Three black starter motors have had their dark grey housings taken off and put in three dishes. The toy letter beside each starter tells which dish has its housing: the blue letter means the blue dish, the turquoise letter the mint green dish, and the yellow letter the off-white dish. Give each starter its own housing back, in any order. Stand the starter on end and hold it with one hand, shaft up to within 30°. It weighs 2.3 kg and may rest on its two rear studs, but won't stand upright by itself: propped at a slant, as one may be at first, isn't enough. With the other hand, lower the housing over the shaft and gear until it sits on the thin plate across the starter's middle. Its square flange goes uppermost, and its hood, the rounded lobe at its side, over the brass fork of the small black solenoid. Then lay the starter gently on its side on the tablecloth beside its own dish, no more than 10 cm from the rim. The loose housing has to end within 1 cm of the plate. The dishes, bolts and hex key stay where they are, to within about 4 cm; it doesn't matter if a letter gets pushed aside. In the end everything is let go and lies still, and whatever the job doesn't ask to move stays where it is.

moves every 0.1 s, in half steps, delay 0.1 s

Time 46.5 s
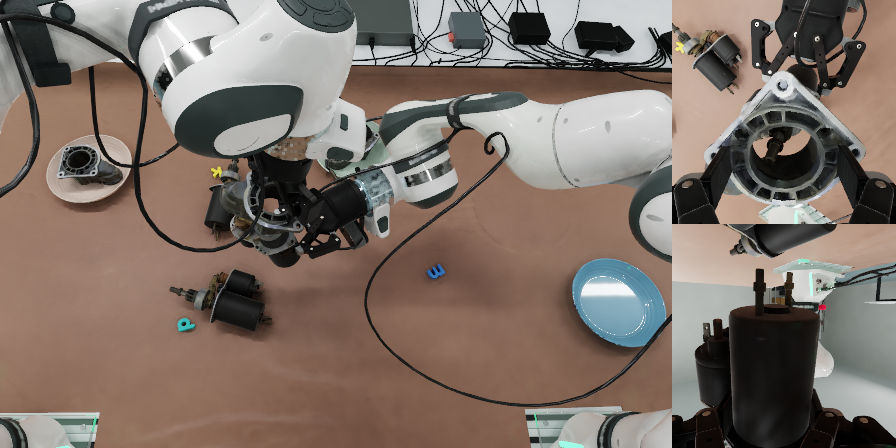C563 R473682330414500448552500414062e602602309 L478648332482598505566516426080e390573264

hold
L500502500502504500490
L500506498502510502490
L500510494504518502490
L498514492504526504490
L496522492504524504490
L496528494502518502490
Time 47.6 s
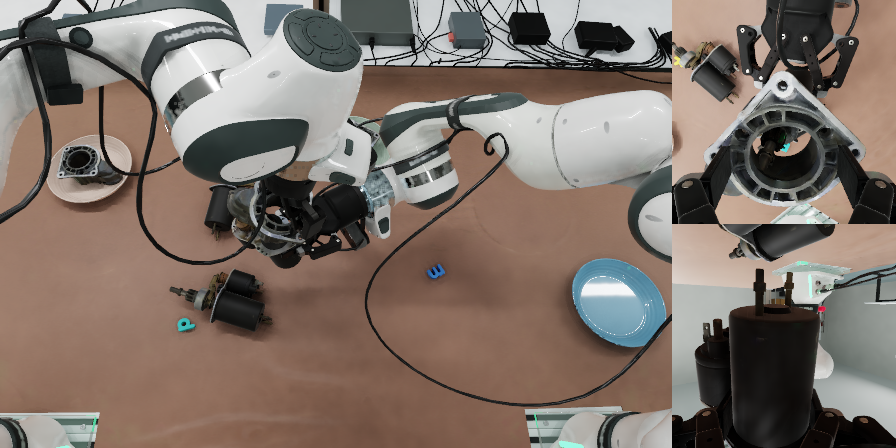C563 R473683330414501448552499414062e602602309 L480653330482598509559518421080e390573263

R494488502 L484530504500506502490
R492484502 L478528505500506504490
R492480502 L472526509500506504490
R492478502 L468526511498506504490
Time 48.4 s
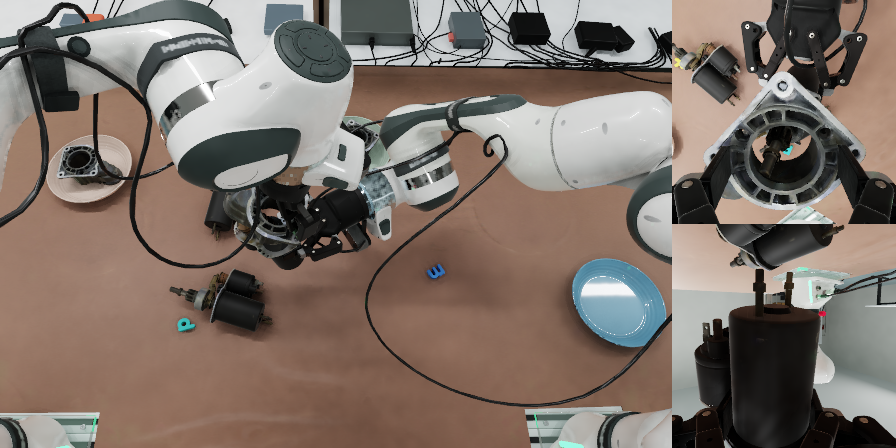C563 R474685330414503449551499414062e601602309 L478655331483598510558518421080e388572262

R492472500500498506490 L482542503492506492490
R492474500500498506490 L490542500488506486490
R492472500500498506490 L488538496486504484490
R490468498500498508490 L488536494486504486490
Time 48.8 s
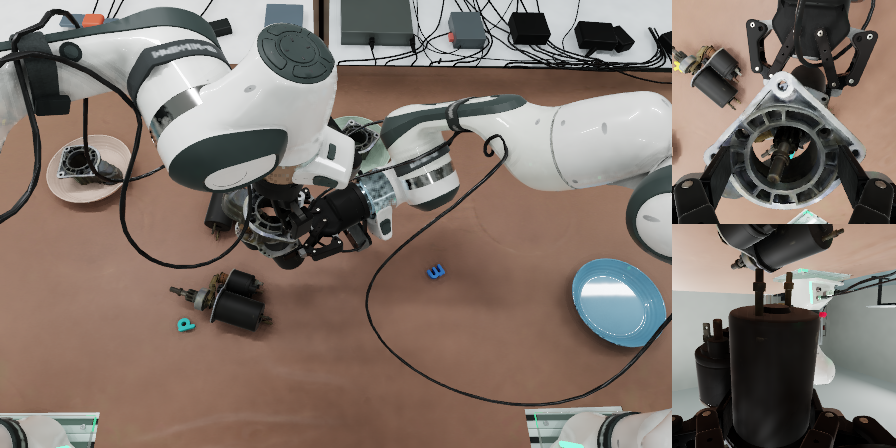C563 R474686331414503449551498414062e601602309 L476658333486599510558516420080e387572261

R488466496500498508490 L488534492488504490490
R488466496500498508490 L488532490490504496490
R488466496500498508490 L488530490490502498490
R490468496500498508490 L488526492490502498490
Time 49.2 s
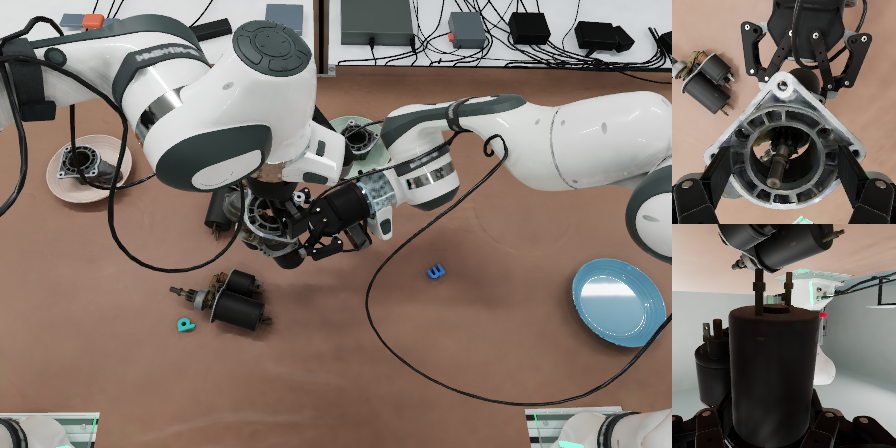C563 R474686331414503449551499414062e601602309 L476659333491599508558512420080e385571260

R490466496500498508490 L488526494490502498490
R490466496500498508490 L488524494490502498490
R490470496500498506490 L490518496494502500490
R494478498 L494502500
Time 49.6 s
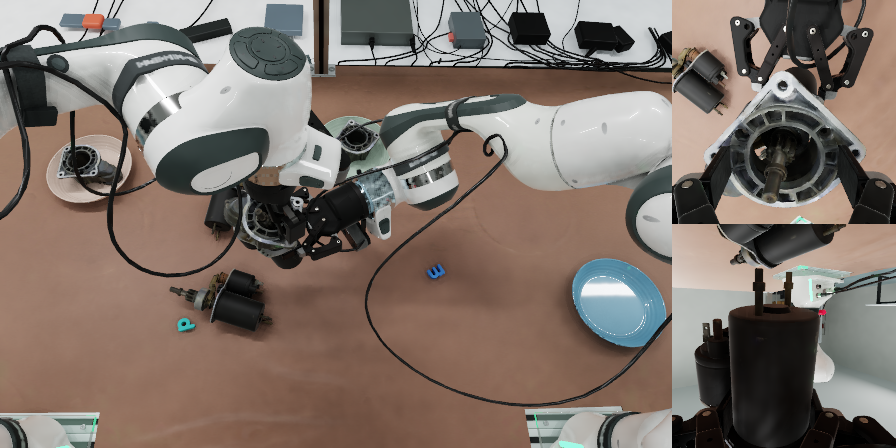C563 R473684330414502449551499414062e601602309 L475663332491599505558509419080e385571260

R498486500 L502490502
R502494502 L506486502
R504498502 L508486502
L508486500
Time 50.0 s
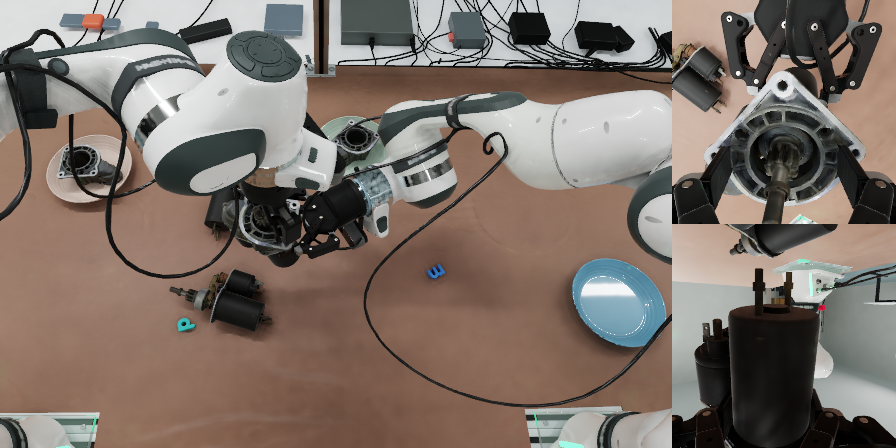C563 R472681330414501448552501414062e601602309 L474664332491600504558509419080e385571260

L506488500
L506490498
R500504498 L504494498
R500504496 L502496496
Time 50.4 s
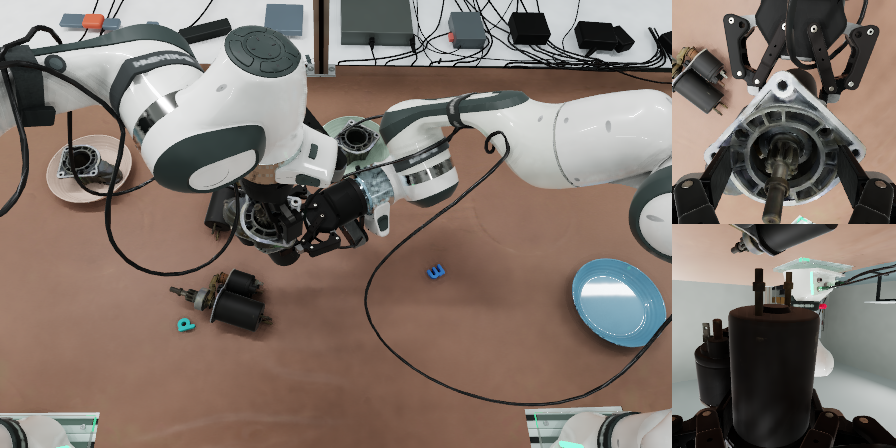C563 R473681331414500448552501414062e602602309 L475663332492600505558509419080e385571260

R500504498
R498504498
hold
hold
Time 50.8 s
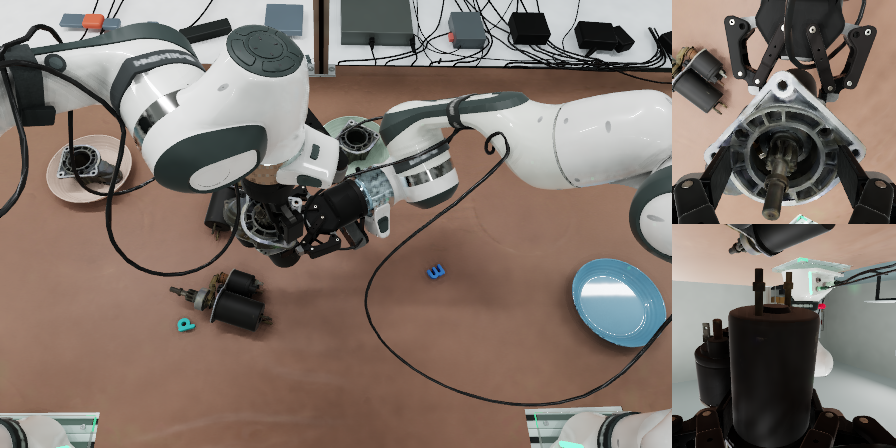C563 R473681330414500448552500414062e602602309 L475662332492600505557509419080e385571260

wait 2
L500506502498500496490
L498508502496500494490
L498514502494500488490
L496522502492500484490
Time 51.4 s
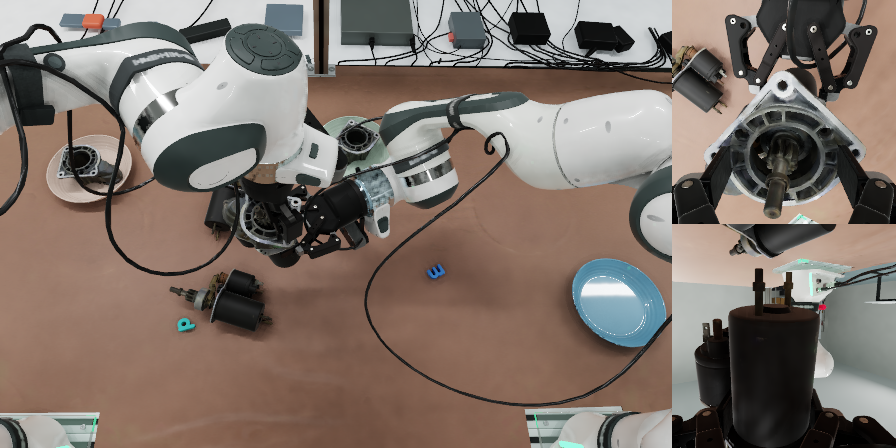C563 R473682330414500449551500414062e602602309 L475662332492600504558508419080e385571260

L496530502493500482490
L494536500494500484490
L496534500498500486490
L496528498500500488490
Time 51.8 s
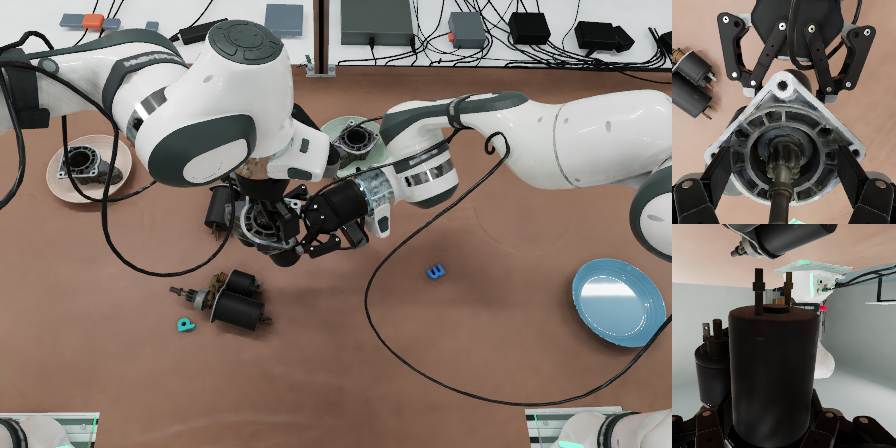C563 R473682331414501449551500414062e602602309 L474665333497600499558501418080e384571260

R498494498 L496524498500500490490
R498490496 L496520496500500492490
R498490498 L496520498500500494514
R498490498 L496518498500500494508
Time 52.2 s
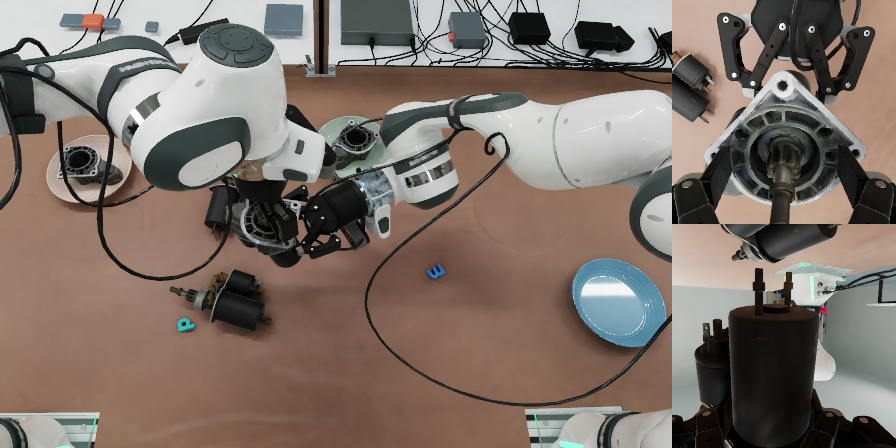C563 R473683331414502449551500414062e602602309 L474666333499600499558500418080e383571260

R498490498 L496518498500500494508
R498490498 L496518496500500494505
R498488498 L494518494
R498488498 L494512492
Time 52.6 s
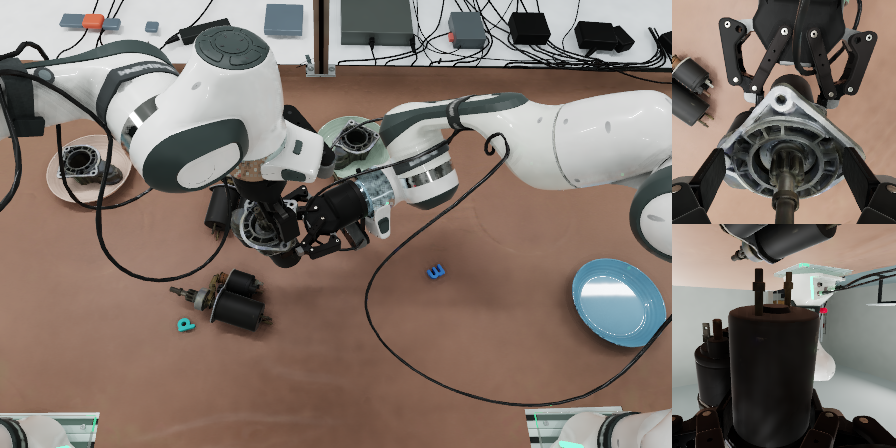C563 R473683331414502449551499414062e602602309 L474667333501600500558499418088e383571260

R498488498 L496504492
R498488500 L500500492
R498486500 L502500496
R498486500
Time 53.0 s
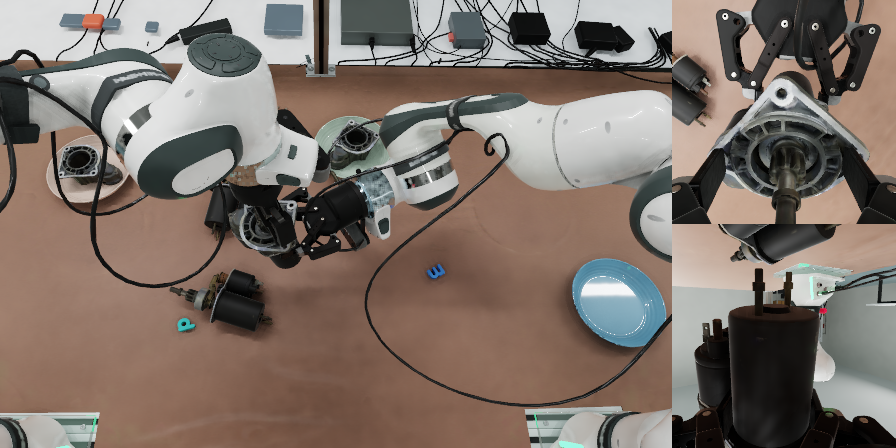C563 R473683330414502449551499414062e602602309 L473668332502600500558499418088e382570259

R498486500
R498486500
R498488500
R498488500 L502488502
R498488502 L502476502
R498488502 L502442502
R498488502 L502412502
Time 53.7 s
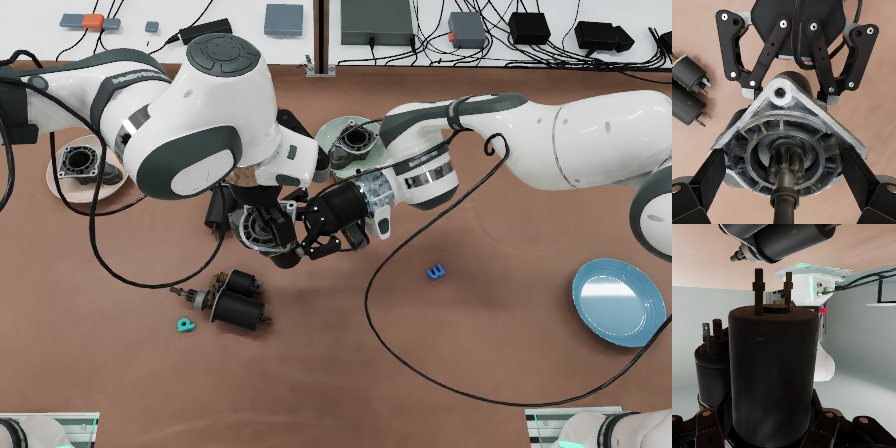C563 R473683330414502449551499414062e602602309 L474667332502600500558499418088e382570258

R498488502 L494390502
R498488502 L490382502498500502500
R498488502 L466406509496496504500
R498488502 L445434518496492504500
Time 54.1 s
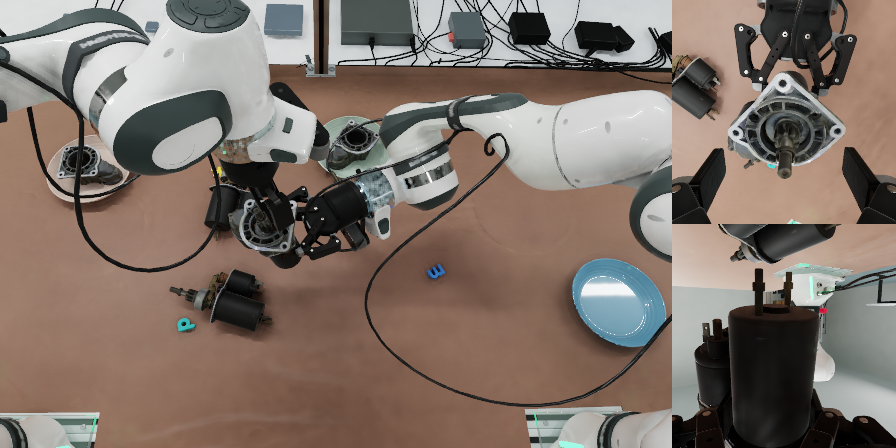C563 R473683330414502449551499414062e602602309 L473653333503600501558499419088e380569255

R498488502 L407466533496486504500
R498488502 L377484542496480504500
R508488502 L349496547496476504500
R518490503504498502490 L331500545496476504500
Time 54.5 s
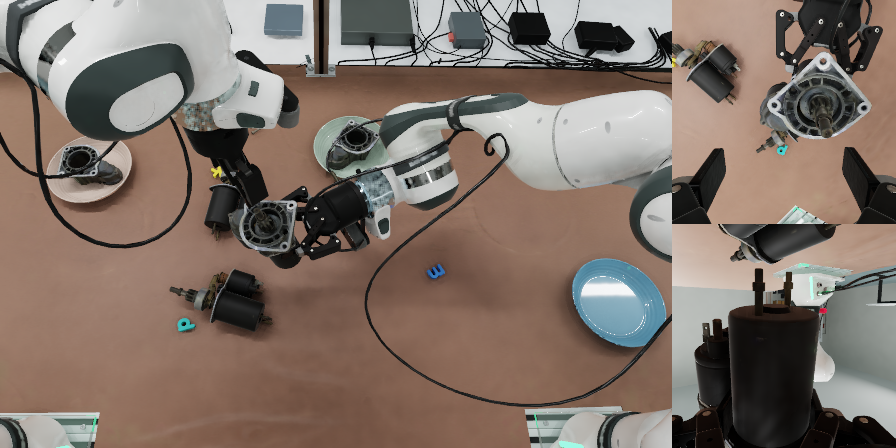C563 R473683330414502449551499414062e602602309 L461647339502600501564499423088e376568252

R548492505510496500490 L339500537498476504500
R576496508516494498490 L353498528498478502500
R616500511526492495490 L383498516498482502500
R648502510532490491490 L408498511498486502500
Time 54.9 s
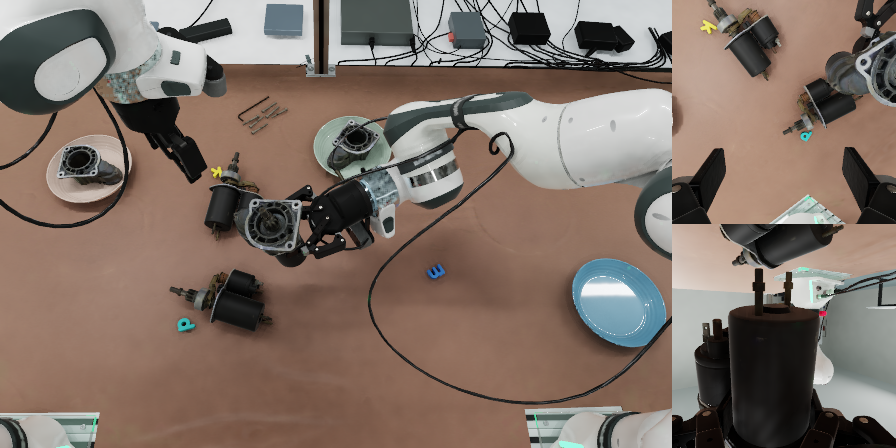C563 R477684332414504449551501414062e604600308 L438647347501600501573499432088e371567248

R670500507536488489490 L436500506498492502500
R680498503538488489490 L454500503498494502500
R682498499540486489490 L472500499
R678496497540486489490 L482500495
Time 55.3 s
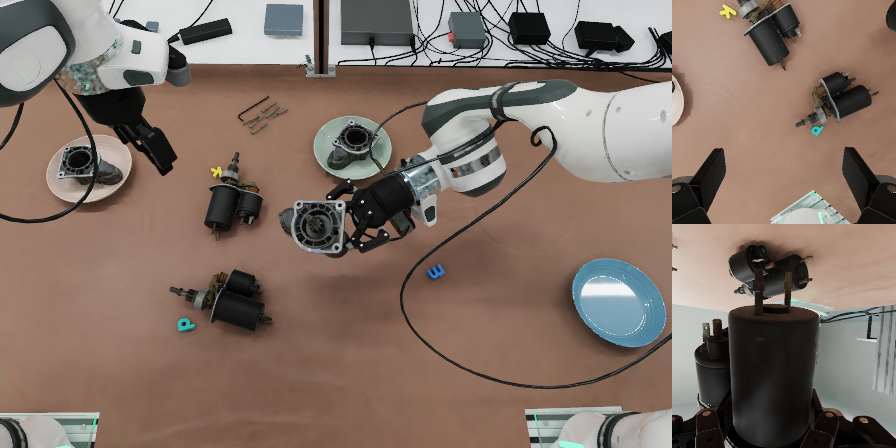C563 R498688335416519449554510416062e611592303 L428647349501600500577499436088e368567245

R676496495540486489490 L488498496
R674496497540486489490 L490498494
R674494499540486489490 L490498496
R674492501540486489490 L490498496
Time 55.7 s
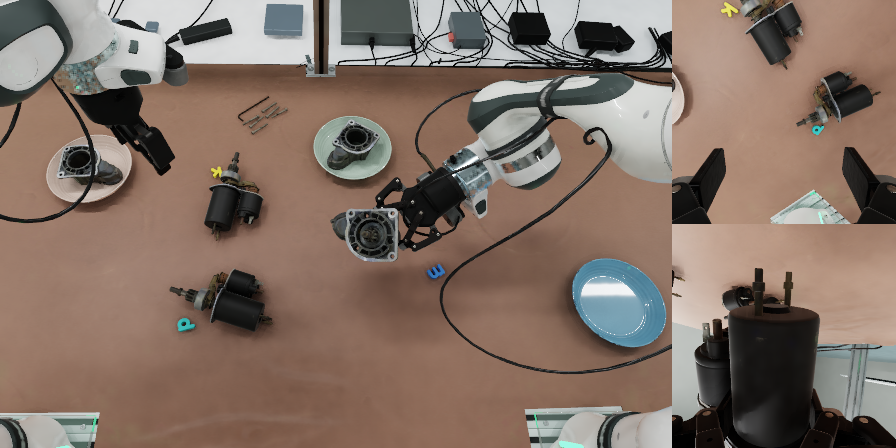C563 R523691336421535450559520422062e618583295 L427647349501600500577499436088e368567245

R674492505540486489490 L492498496
R676490507542486489490 L492498494
R676490509542486487490 L496498496
R676492511544486487490
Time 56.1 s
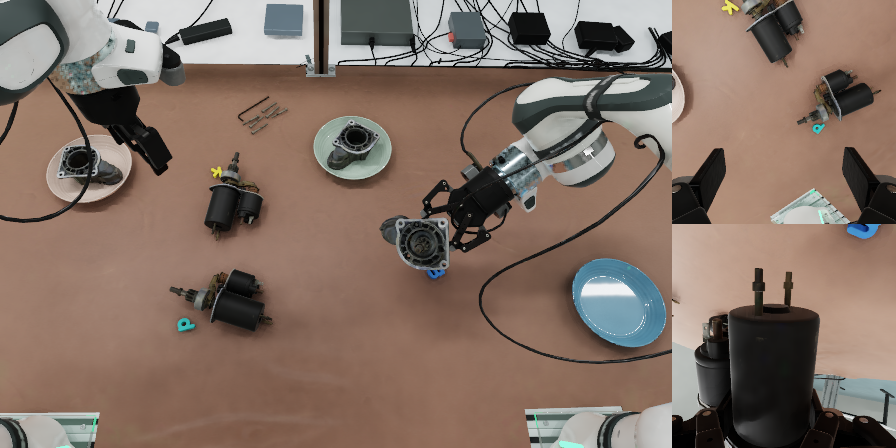C563 R547695337426549453564529429062e622578286 L426647349501600500577499436088e368567245

R678492513544486485490
R678494515546486485490
R680492517546484485490
R680492517546484485490
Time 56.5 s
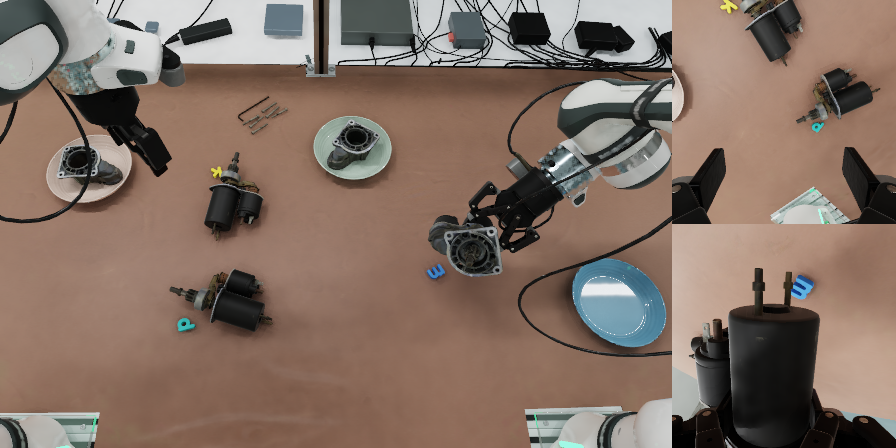C563 R571698338433562460570536438062e626574278 L427647349501600499577499436088e368567244

R681490519547484483490
R681490521547484483490
R673494521547484481490
R665496521547484481490
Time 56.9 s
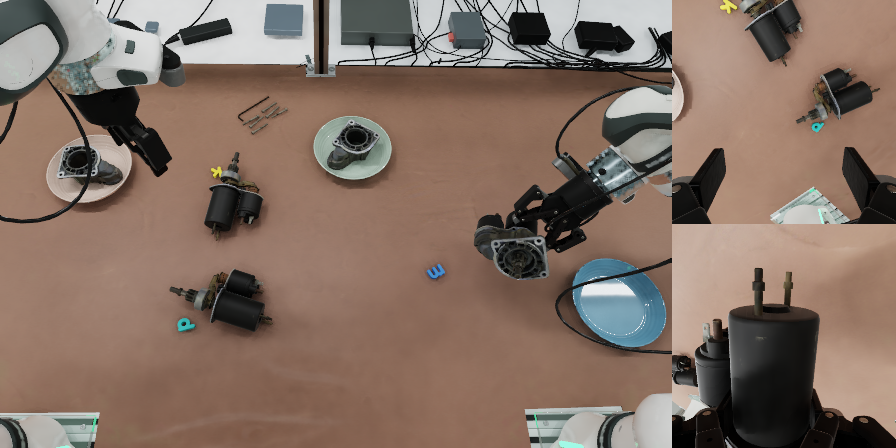C563 R595701340440574469576540448062e629571272 L427647349501600499577499436088e368567244

R635510520547484483490
R607524519545484483490
R576538516543484483490
R554548516543486483490
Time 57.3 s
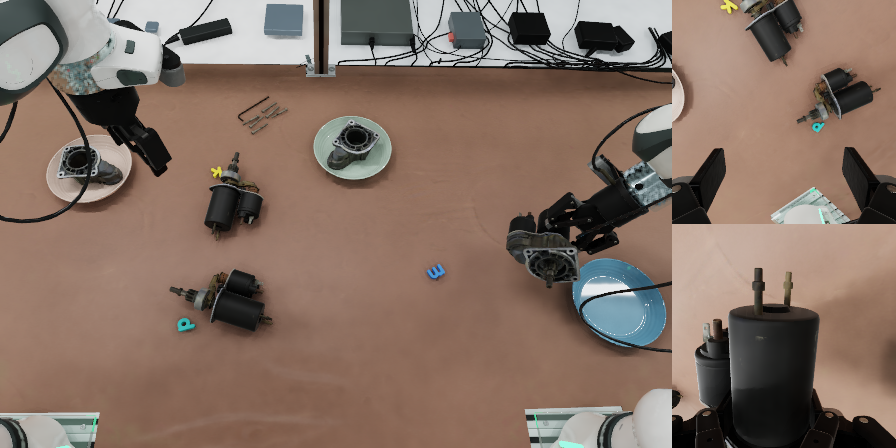C563 R612708342446582482580543458062e631570268 L426647349501600500577499436088e368567244

R535544519538486487490
R523540525536488489490
R517524529530488491490
R517512535526490493490
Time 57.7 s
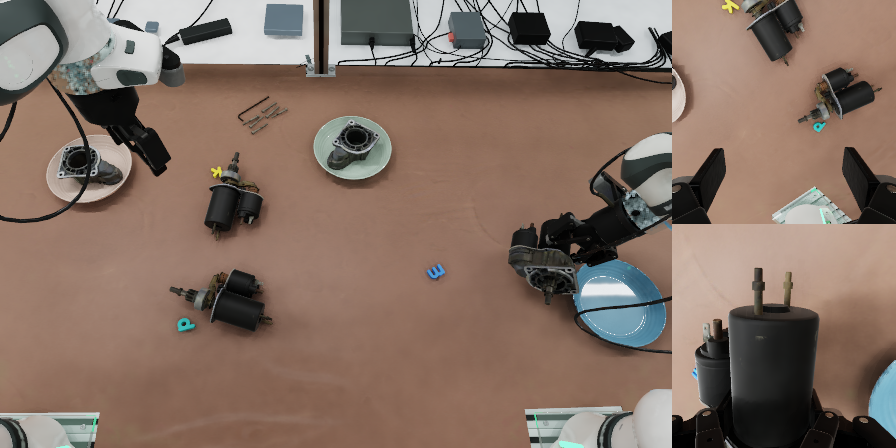C563 R616718340451587491583543465062e631571269 L426647349501600500577499436088e368567244

R517498539522490493490
R519486541520490495490
R521480541518490495490
R519478539516490494490
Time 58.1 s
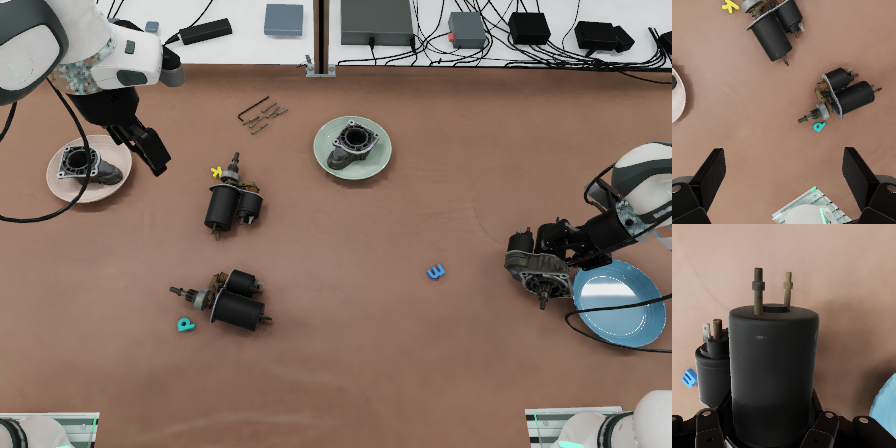C563 R615721340452588494584543467062e630571271 L426647349501600500577499436088e368567244

R519478539516492494490
R519478539516492494490
R519476539516492494490
R519476539516490494490
R517484539518490497490 L494506506500498500470
R515492538520490497490 L486510512500496500470
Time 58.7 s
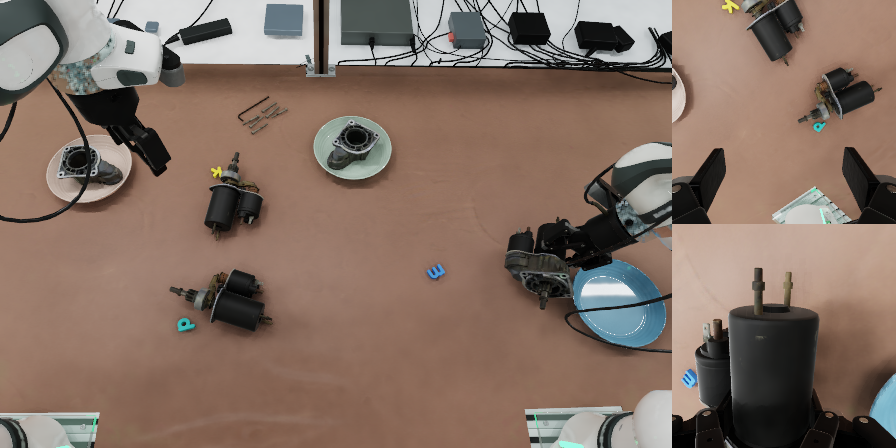C563 R615721340452588494584543467062e630571271 L426647349501600500577499436088e368567244

R511508540524490497490 L461526525500490500471
R509522538524490497490 L443540540500484500485
R509526530524490497490 L414560561502476500500
R509524524520488495490 L394576577502470498500
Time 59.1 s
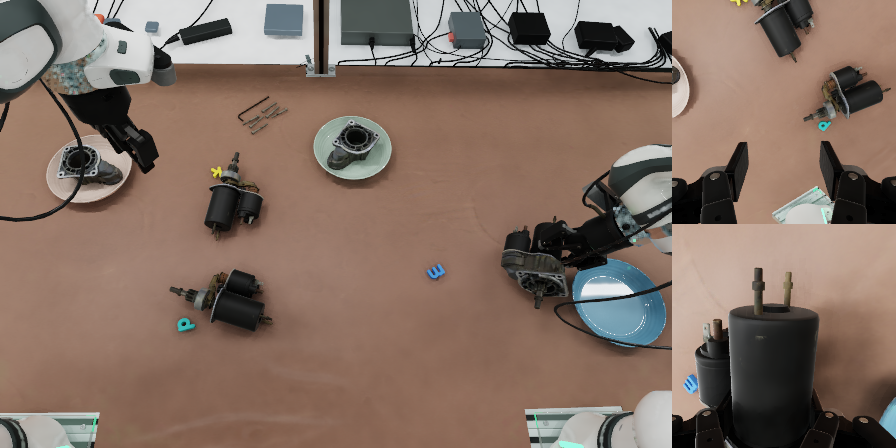C563 R614724341451587499583547469062e631572273 L421650351500600499580500440058e367567246

R513518518520488493490 L377588586502466498500
R516512516518490493490 L369594592502464498500
R518506515520490493490 L367596594502464498500
R518504511518490491490 L367596594502462500500
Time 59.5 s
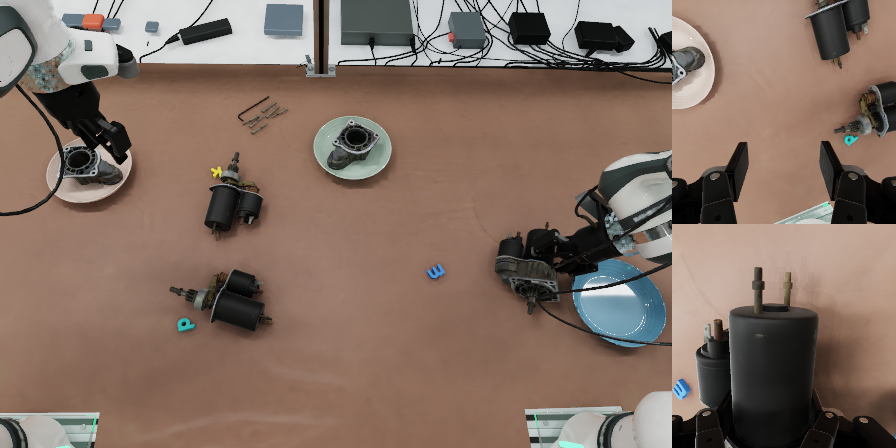C563 R613730340450586501582548471062e631573278 L402662363500600499589500454058e367568252

R518508503518490491490 L367594596502462500500
R516514494516488490490 L367594596502462500500
R516516490512488490490 L367590600502462500500
R516520484510488488490 L367588606502462500500
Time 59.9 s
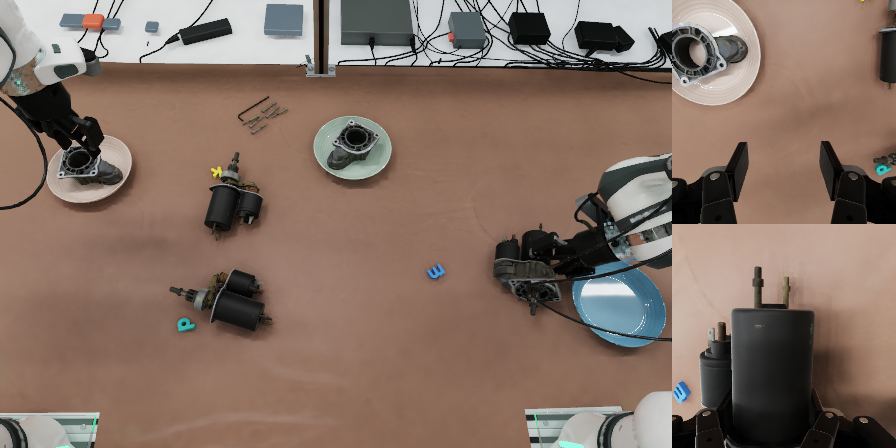C563 R612730340449586505582550472062e631574278 L381677375500600499596500471058e367569263

R518520485508488488490 L369586610502462498500
R518520485506486486490 L371588612502462498500
R518520485504486486519 L381586606502462496500
R518520485504486486519 L393584603504464494500
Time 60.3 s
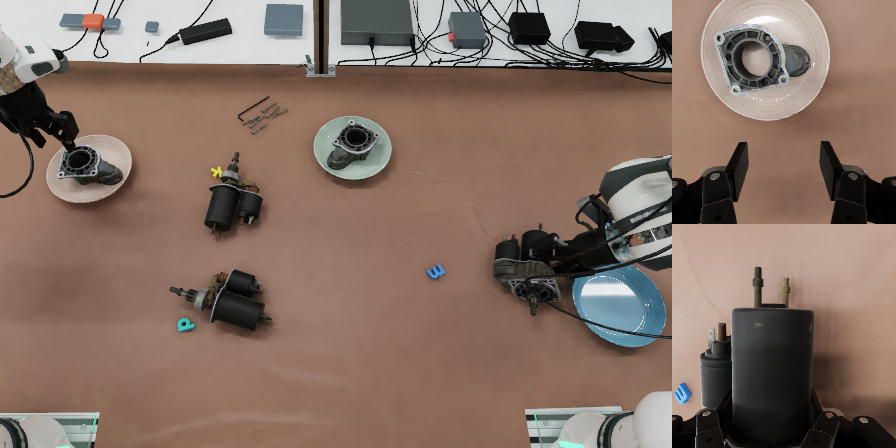C563 R612731340449586507581551472062e631573278 L359690387497600498599503489058e366574278

R518520485504486486519 L415580589504468492500
R521520483504486486513 L434578578504472492500
R531516481502488486500 L462578559504480492500
R539506479500492488500 L483576543504486492500
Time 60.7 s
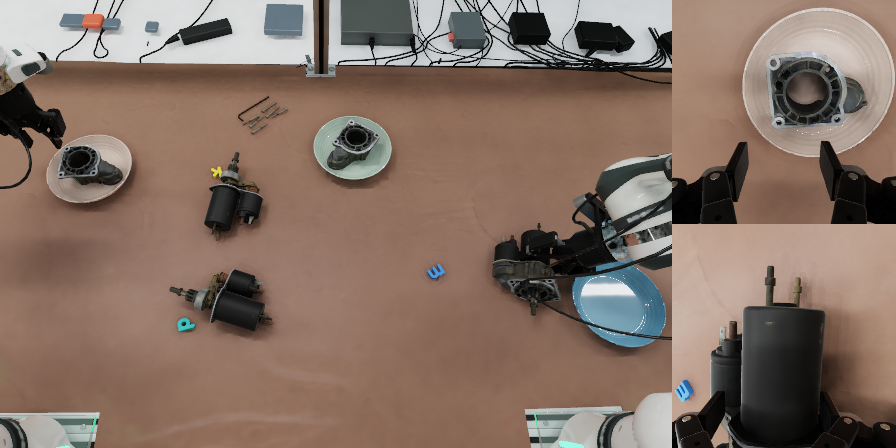C563 R610730341450586507583551476081e630573277 L345703396497600498600504502058e365582292

R549478481500496492500 L497562532504490492500
R557452480498496492500 L501544524506492490500
R561426480498498494500 L503522522506492490500
R563408478 L503506520506492490500
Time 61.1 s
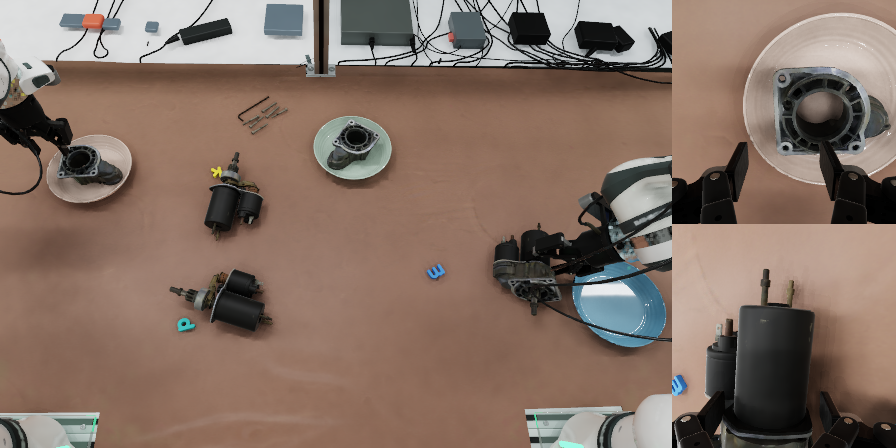C563 R614727340452587507585549480081e630572273 L343713399496600497600504504058e364587298

R557396478 L503498520506494490500
R551394478 L503496520506494490500
R539406477496502496500 L503498518506494490500
R531420479494502496500 L504498516506494490500
